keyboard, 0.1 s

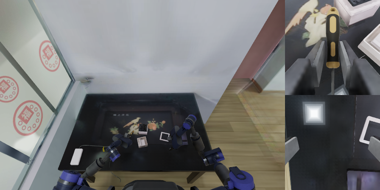R 202 1148 486, -26 96 0, 1 0 100, 90. L -158 1233 596, 36 70 62, 86 0 -51, 18. Camera 1316, -2 74 67, 100 3 0

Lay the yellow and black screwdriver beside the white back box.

L> f4 w1 x18
